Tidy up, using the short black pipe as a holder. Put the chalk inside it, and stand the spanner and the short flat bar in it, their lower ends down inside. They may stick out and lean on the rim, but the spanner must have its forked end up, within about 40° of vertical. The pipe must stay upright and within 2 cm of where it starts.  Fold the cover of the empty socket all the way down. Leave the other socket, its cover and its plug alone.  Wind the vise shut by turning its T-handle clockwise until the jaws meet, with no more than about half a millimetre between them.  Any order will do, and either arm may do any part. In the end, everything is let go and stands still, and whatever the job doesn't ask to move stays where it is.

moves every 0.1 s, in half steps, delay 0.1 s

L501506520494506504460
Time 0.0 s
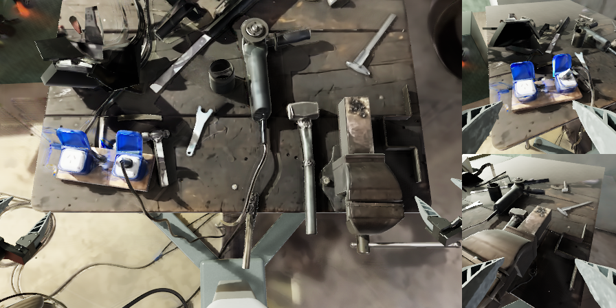C575 R602673281466559573590499543082e602644160 L406676269527560575594499467083e415630150

L504510540486510511460
L507518572477518519460
L509522594471526523460
L513524611469532526463
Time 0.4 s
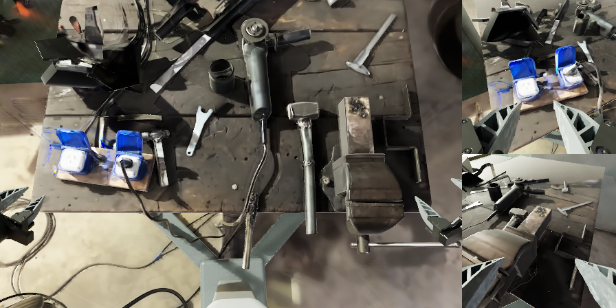C575 R602673281466559573590499543082e602644160 L406679279527572564591503459029e404629162

L514526615467534524479
L518526617469534520500
L518526619471532517500
L518530615473528513500
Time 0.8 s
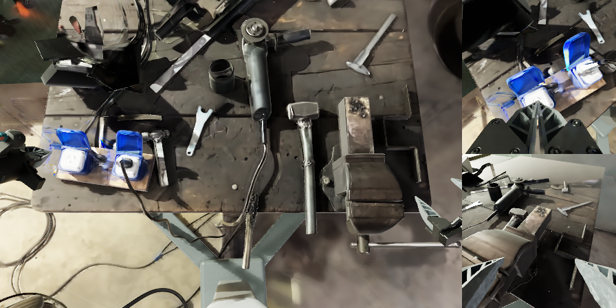C575 R602673281466559573590499543082e602644160 L406685300524589539579505439000e388628197

L520532615474524509500
L514542583484516507500
L513550555494508502500
L503552524
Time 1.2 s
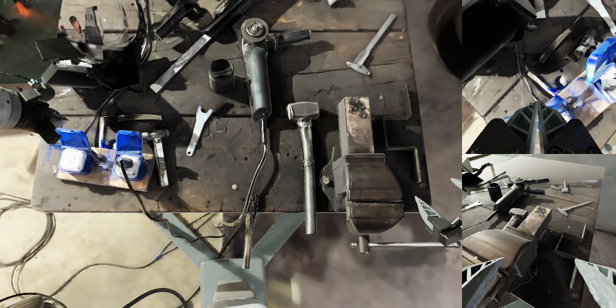C575 R602673281466559573590499543082e602644160 L409692319523595523569501428000e390632227

L503548512
L502526504
L502510500
hold
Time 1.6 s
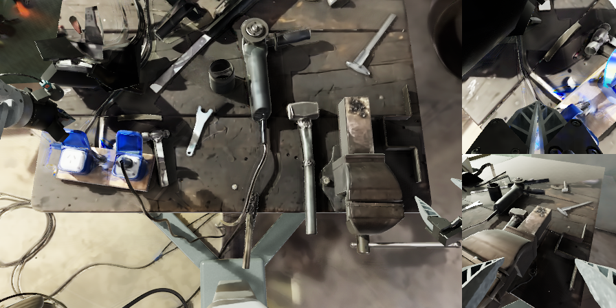C575 R602673281466559573590499543082e602644160 L409699321522595521569500427000e391634230

hold
L499500482
L498500464
L492502448
L491502444
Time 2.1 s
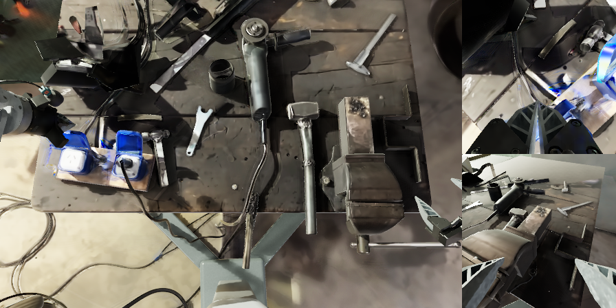C575 R602673281466559573590499543082e602644160 L409699317523595522568500427000e390634227

L491504444
L491504446
L492508450
L492512454
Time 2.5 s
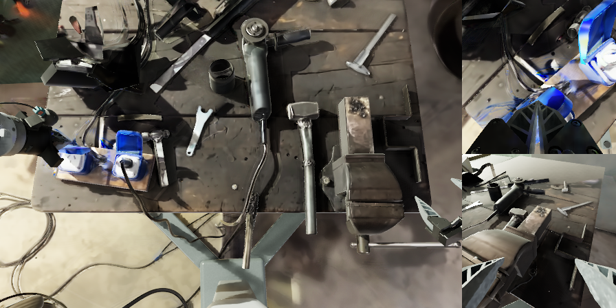C575 R602673281466559573590499543082e602644160 L408700307523595522569500427000e388632217

L494518462
L496522468
L499522478
L499520484
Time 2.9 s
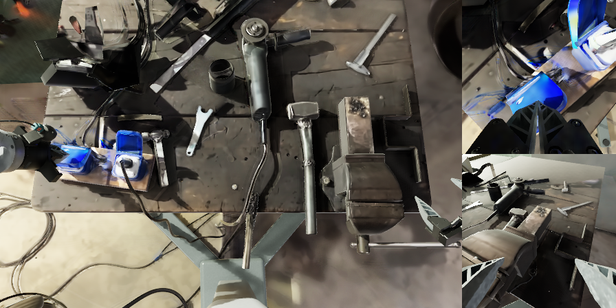C575 R602673281466559573590499543082e602644160 L407703300523595522569500427000e387631211

L500514492
L500512494
L500510498
L500510498
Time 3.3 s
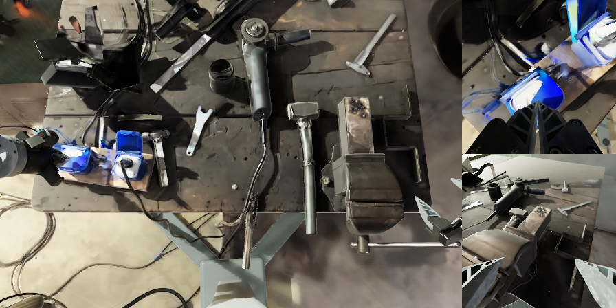C575 R602673281466559573590499543082e602644160 L407705299523595522569500427000e387631210

L500508496
L500508494
L500508494
L500508494
L500508494
L500508494
L500506494
L500506494
L500506494
L500506494
L500506494
L500506494
L500506494
L500488496498500500527
L500468496498500500527
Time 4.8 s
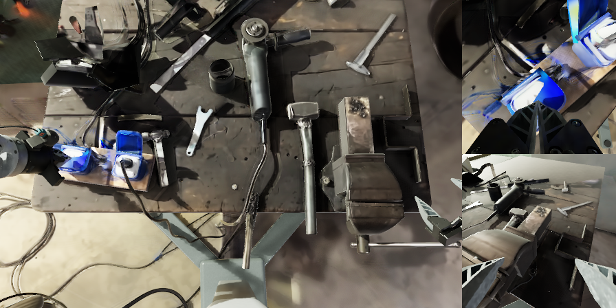C575 R602673281466559573590499543082e602644160 L407705299523595522569501427004e387631210

L502432506498500500520
L503404522
L539404522506510504500
L573416511504520508500
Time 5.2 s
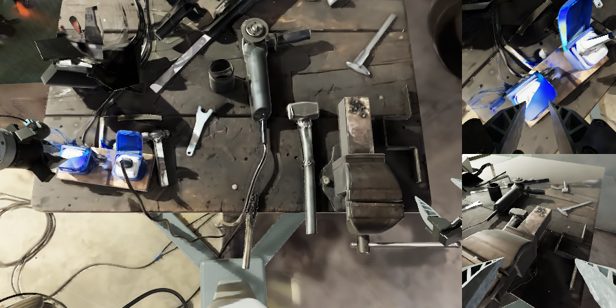C575 R602673281466559573590499543082e602644160 L408693299522596519568499427027e387630211

L604440497503528512500
L614456497505530512500
L622472488501534512500
L622478488501534512500
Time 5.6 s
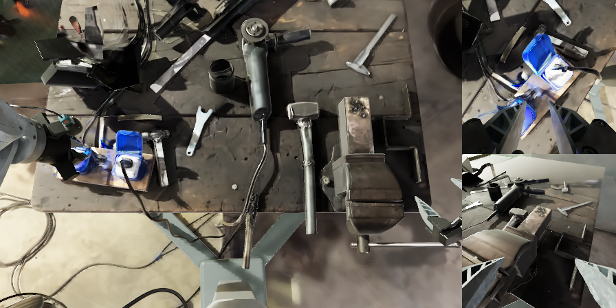C575 R602673281466559573590499543082e602644160 L427683298518597516554504416027e388629218

L624490488501534512500
L621498486499534512500
L613506487499530516500e548364574
L613510487501532520500e566372585
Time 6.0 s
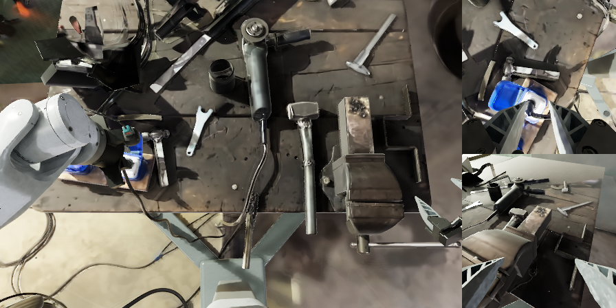C575 R602673281466559573590499543082e602644160 L452683295517598510533504406027e392621231

L609522483499534520500e577406592
L607532485499534514500
L607542485497532512500
L609550483494532510500e597482593
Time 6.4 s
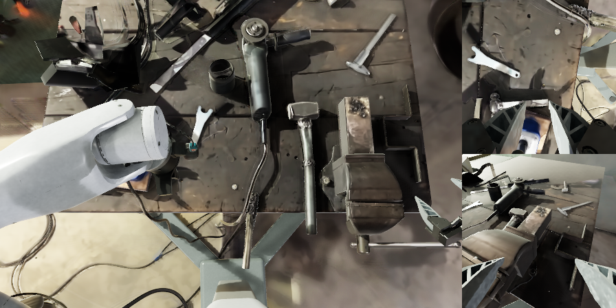C575 R602673281466559573590499543082e602644160 L474689293508599507511506401027e406605248

L605556485494530510500
L601560485494528508500
L595562485494526506500
L588560488496524504500e609500551
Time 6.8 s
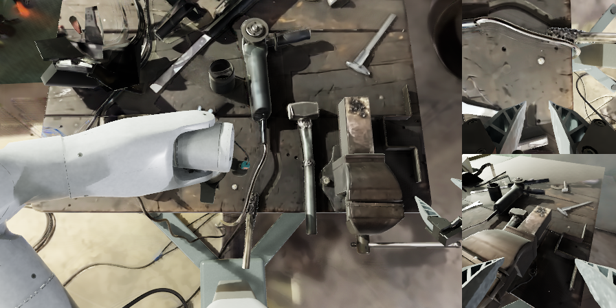C575 R602673281466559573590499543082e602644160 L494700290502600502491502400027e425605265

L564546491498518504500e592486532
L536532498500512506500
L518514503
L508504502e514494501
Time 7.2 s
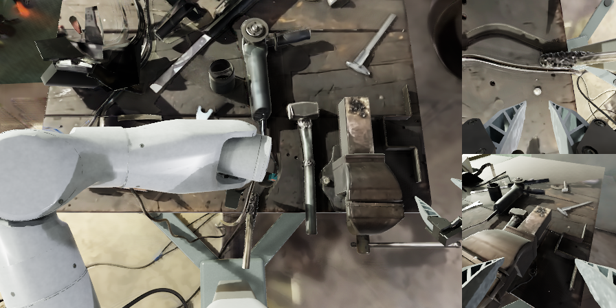C575 R602673281466559573590499543082e602644160 L505709288500600500480500402027e440605271

Le506490498
L500496504
L502496504
L502496502
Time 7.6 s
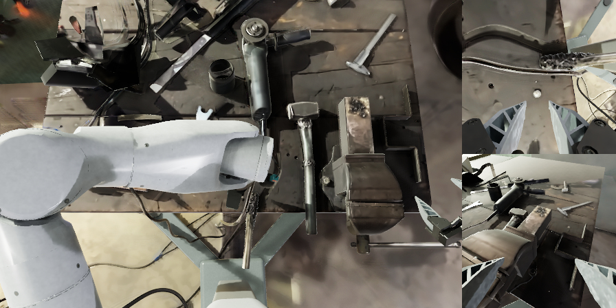C575 R602673281466559573590499543082e602644160 L506709288500600500480500402027e442605272

hold
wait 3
L500518500
L498534498
L496554494e520512509
